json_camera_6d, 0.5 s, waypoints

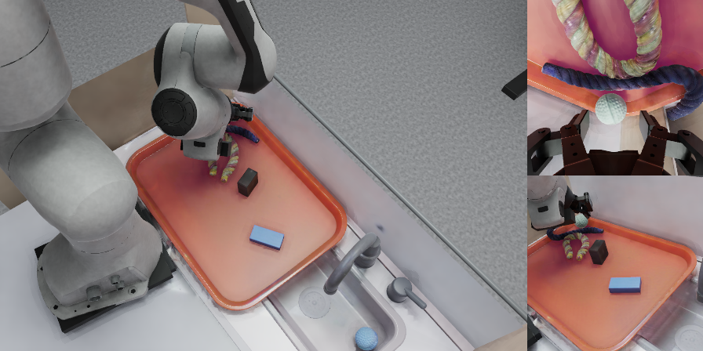R -75 -139 995, 17 -15 98, -98 -14 15, 56. Camera 845, 0 -50 -87
{"arm": {"position": [-0.075, -0.139, 0.995], "rotation": [-0.120, 0.979, 0.167, -0.979, -0.145, 0.146], "gripper": 0.056}}

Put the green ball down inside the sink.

{"arm": {"position": [-0.068, -0.137, 1.013], "rotation": [-0.119, 0.981, 0.156, -0.977, -0.143, 0.156], "gripper": 0.056}}
